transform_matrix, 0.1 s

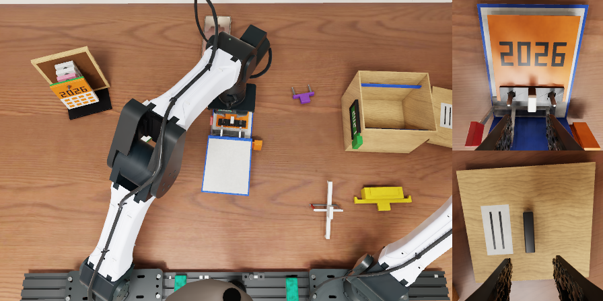R 379 -578 87, 25 -6 -97, -24 -97 0, 34. L 388 7 76, 1 0 -100, -8 -100 0, 26. Camera 3 20 883, 34 0 -94, 0 -100 0
right matrix: 0.939 -0.241 0.247 0.379 -0.233 -0.970 -0.062 -0.578 0.254 0.001 -0.967 0.087; gripper: 0.034
left matrix: 0.997 -0.081 0.010 0.388 -0.081 -0.997 -0.004 0.007 0.010 0.003 -1.000 0.076; gripper: 0.026

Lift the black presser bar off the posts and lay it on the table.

right matrix: 0.939 -0.241 0.247 0.379 -0.233 -0.970 -0.062 -0.578 0.255 0.001 -0.967 0.087
left matrix: 0.996 -0.085 0.000 0.385 -0.085 -0.996 -0.005 0.007 0.000 0.005 -1.000 0.073
